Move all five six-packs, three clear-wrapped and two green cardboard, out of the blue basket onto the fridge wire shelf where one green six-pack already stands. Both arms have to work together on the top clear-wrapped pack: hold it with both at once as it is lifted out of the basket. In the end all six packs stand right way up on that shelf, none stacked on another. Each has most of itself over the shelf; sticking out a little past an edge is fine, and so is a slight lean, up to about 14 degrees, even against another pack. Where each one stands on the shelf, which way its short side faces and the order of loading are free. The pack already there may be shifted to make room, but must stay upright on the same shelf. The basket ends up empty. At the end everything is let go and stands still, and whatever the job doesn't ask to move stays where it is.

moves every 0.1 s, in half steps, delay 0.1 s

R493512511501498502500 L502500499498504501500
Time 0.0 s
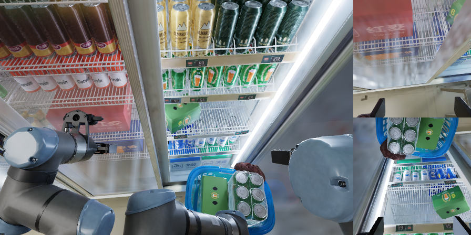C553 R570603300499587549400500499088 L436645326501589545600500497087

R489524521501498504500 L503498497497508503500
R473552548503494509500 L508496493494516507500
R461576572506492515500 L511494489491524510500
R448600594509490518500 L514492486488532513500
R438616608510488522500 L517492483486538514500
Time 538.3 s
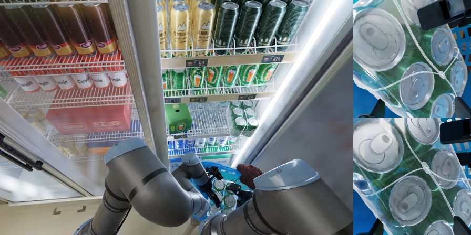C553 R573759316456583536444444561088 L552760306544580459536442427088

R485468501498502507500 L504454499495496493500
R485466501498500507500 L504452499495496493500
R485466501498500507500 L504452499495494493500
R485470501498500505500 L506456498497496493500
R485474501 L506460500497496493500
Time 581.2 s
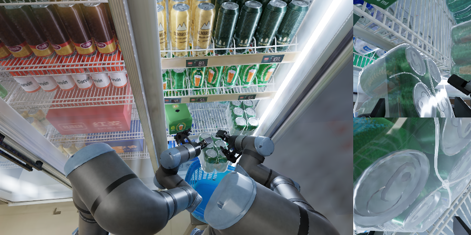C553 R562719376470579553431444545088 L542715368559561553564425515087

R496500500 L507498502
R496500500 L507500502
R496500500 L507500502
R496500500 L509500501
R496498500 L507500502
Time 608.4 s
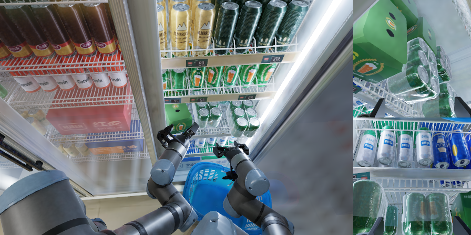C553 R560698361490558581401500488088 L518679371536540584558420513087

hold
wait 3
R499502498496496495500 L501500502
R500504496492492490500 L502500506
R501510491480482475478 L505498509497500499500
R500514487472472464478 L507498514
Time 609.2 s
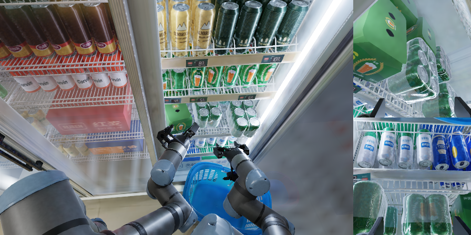C553 R560698361490559580401501487088 L519679371536540584558420513087

R500520483462462454478 L509498518496500500500
R501522478455456448490 L510498520
R499524475451448448487 L511498519496502500500
R500526472449444449500 L511498517
R502528471448440451500 L511498517496502500500
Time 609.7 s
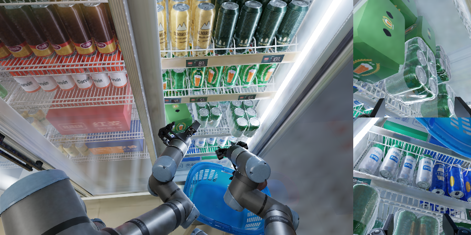C553 R560702358491576565408519466065 L520678373537541584558420514087

R502530471448436453500 L512498515
R503532473448434457500 L512498515
R505536473447432460500 L511498513496502501500
R505542473444430465500 L511498513
R505548473444428470500 L509498512
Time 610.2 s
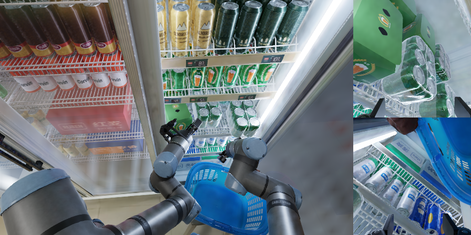C553 R561707354494592539430524433065 L522678375537542583558420515087

R505562473445428473500 L509500512
R507576474445426478500 L509500512497502499500
R506590476451436484500 L507500512
R506602481457444488500 L507500512
R504602488469460492500 L504500511
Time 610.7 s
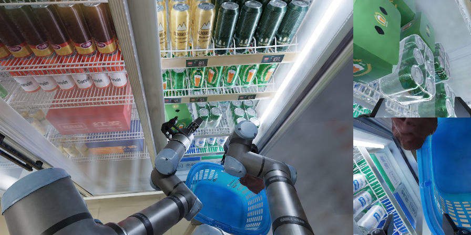C553 R562717350498599511462509408065 L523678377538543582558420515087

R502598493482474496500 L503500509
R500582496490486497500 L503500507498500501500
R500564500496492500500 L502502506
R499544498 L501502504
R500528500 L501502504
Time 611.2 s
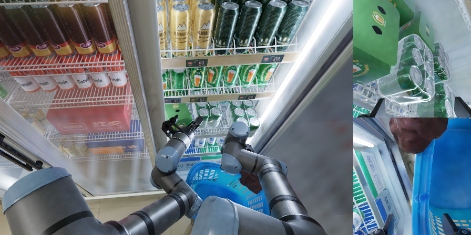C553 R562730349500600500475500403065 L524677378539543581558420515087

R500516500
R500508500
R500504500
hold
hold
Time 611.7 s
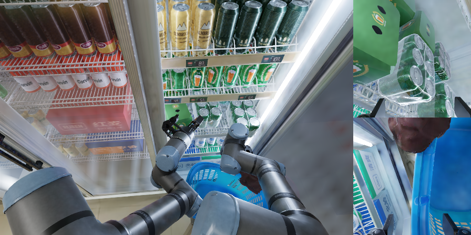C553 R562732348499600500476500403065 L524678378538544581558420516087

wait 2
R498510501499500498489
R497518499499502498489
R497518499499502498489
R497522499
R497524499500502500495
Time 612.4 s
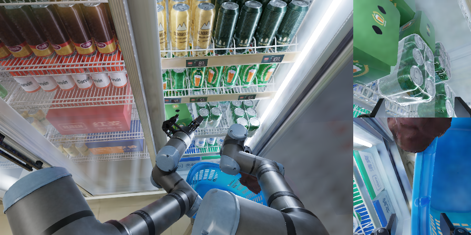C553 R562734348500600500475500403057 L524678378538544581558420516087

R497524499
R499524498
R497524499
R497522499
R497520499
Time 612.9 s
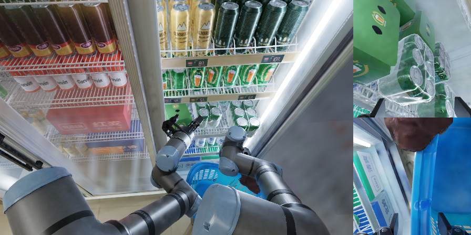C553 R562738348500600500475500403054 L524678378538544581558420516087

R497518499
R497516499
R497514499
R497514499
R497512499
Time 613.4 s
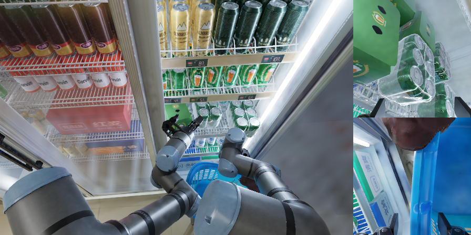C553 R562740348500600500475500403054 L524678378538544581558420516087

R497510499
R497510499
R497508499
R499508498
R499508498500502500460
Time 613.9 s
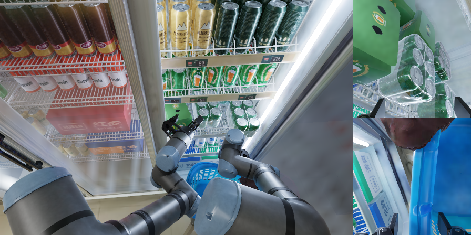C553 R562742348500600500475500403054 L524678378538544581558420516087

R500508500500502500460
R500508500500502500460
R498508501
R498506501500500500464
R497506499500500500479
